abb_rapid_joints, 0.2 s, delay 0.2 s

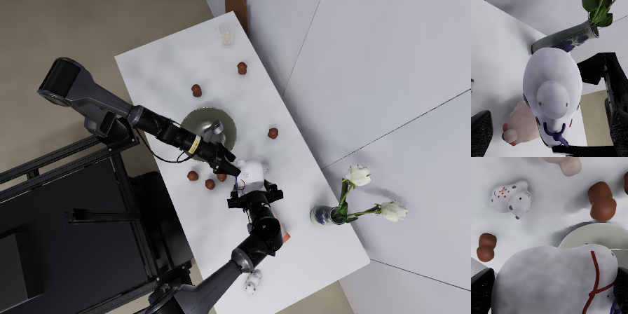R joints 12 101 -74 41 57 96, 360 -102 183, 12 60 -79, -97 24 4, 88. L joints -42 94 -52 17 -15 -73, 337 -22 225, 61 -67 -43, -13 -61 78, 88. Camera 279 -163 953, 10 21 -97, 91 -41 0
T_ROB_R: MoveAbsJ [12.1,100.9,-74.0,41.2,57.2,95.7], vmax, fine, tool0;
T_ROB_R: g_MoveTo 88.3;
T_ROB_L: MoveAbsJ [-42.3,94.4,-52.0,16.7,-15.3,-73.4], vmax, fine, tool0;
T_ROB_L: g_MoveTo 87.7;

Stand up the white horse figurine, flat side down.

T_ROB_R: g_MoveTo 47.6;
T_ROB_L: MoveAbsJ [-42.8,102.5,-59.2,14.0,-16.3,-70.9], vmax, fine, tool0;
T_ROB_L: g_MoveTo 87.6;
